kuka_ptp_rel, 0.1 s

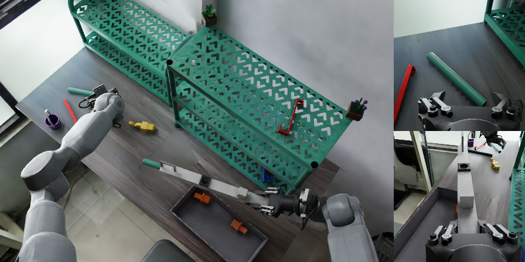R joints 14 58 -74 59 53 11 -66, 504 15 157, -25 75 -61, 95 32 -1, 34. L joints 25 -42 7 -39 -95 10 -48, 520 757 29, 23 67 -70, 95 -32 1, 89. Camera 155 -40 1320, 34 27 -90, 62 -79 0

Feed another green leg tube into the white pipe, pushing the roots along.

R: GRIP(0.0)
L: PTP_REL {A1 -0.58, A2 -0.38, A3 0.24, A4 1.28, A5 0.27, A6 0.14, A7 0.72}
L: GRIP(89.2)
